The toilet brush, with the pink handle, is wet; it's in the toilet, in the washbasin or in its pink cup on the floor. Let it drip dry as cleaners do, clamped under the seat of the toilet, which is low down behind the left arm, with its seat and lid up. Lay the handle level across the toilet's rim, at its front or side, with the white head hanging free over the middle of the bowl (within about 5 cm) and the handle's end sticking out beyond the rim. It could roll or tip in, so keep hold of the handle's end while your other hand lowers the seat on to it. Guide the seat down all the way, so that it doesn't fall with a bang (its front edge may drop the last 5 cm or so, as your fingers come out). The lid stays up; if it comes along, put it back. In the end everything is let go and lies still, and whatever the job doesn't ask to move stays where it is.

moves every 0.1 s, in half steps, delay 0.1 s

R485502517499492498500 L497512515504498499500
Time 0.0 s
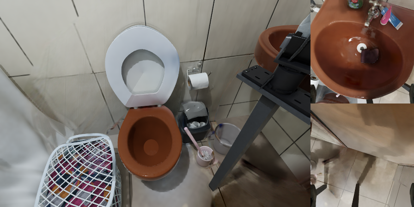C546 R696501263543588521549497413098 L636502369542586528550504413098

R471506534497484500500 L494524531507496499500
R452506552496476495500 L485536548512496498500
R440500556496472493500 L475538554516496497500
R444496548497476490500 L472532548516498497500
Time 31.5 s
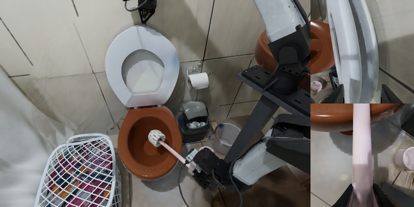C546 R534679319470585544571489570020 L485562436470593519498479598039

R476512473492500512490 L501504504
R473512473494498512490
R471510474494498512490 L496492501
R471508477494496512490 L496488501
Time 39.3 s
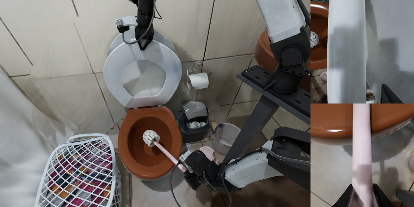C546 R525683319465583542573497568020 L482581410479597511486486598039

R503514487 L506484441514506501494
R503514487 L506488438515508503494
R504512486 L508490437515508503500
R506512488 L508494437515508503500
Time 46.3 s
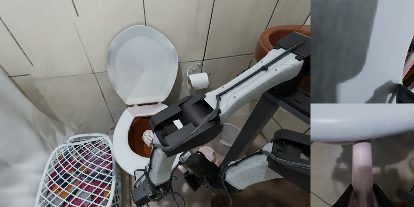C546 R525684318464584541573497568024 L497679325493583556484444581071

R502490499501500502521 L471438454470500501500
R478450523512504508500 L465424448466498502500
R458402540517504515500 L470406450463498499500
R441366548520504518500 L476396452462498498500
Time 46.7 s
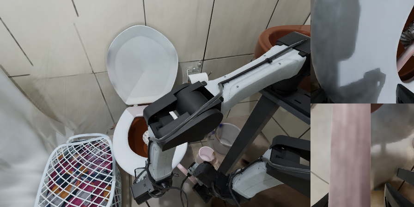C546 R540694306473591532571497570045 L497670320492589546485454587071

R410358570523506522500 L480422462470498498500
R393374584526506525500 L479454474479498499500
R400398584523506525500 L485478484486498499500
R427384565519506520500 L494464489487498497500
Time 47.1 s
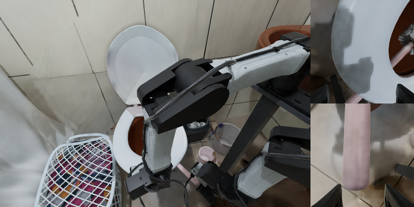C546 R538686306470590533570497571045 L495663317493592538484462591071

R432388563520506518500 L490462490487500500500
R419392571522508521500 L480464488488500502500
R404400581523508525500 L470470486488500504500
R410408576522506524500 L473474486490500503500
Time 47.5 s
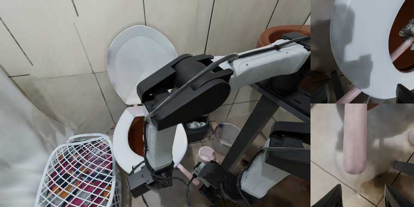C546 R540683304472590532570497571045 L497661317495593537483463591071

R422380566520506522500 L477454485487500503500
R423380568522506521500 L477454485485500504500
R422394566519506520500 L475464485488500504500
R433408560520506518500 L481476490490498503500
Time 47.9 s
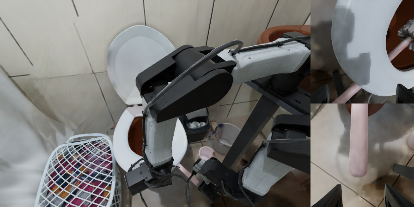C546 R536675307468588534570498571045 L495657316493594533485466593071

R454418545514506511500 L495482494492498499500
R457418543514506511500 L493478495492498499500
R447412549517506515500 L488476492493498501500
R440410554518506516500 L484476490493500504500
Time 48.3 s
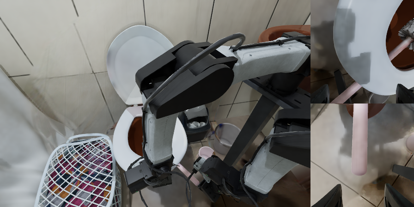C546 R538673305469589533570498571045 L496657316494594532484467593071

R440418554517506515500 L485478491494500502500
R445420553517506515500 L488482492494500502500
R448420550517506515500 L488484492494500502500
R448420550517508515500 L488484492494500502500
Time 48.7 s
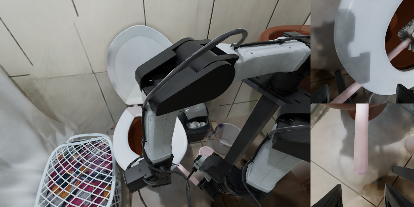C546 R538670305469589533570498571045 L496656316494595532484467593071

R445424553517508515500 L487484493494500502500
R443428554517506515500 L487486493
R445432555517506515500 L492492496
R446434554517506515500
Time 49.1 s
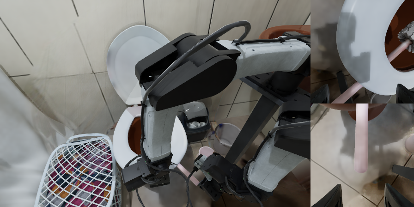C546 R538668305469589533571498571045 L494654315493595530485469594071

R446436554517506515500 L504502502
R446434554517506515500
R452440549516506513500
R466458538512506508500
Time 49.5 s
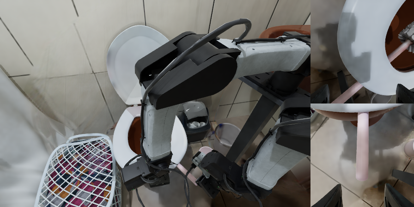C546 R533663309465586538571498570045 L494654315493595529484470594071

R486482521505504503500
R499500508
R500502503
hold
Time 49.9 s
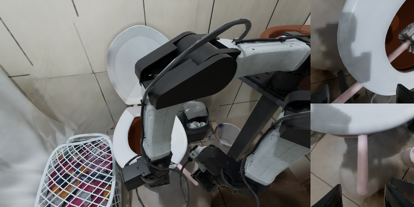C546 R531660311464584541572497569045 L494654315493595529484470594071

hold
R500504500
R503506497
R505506496
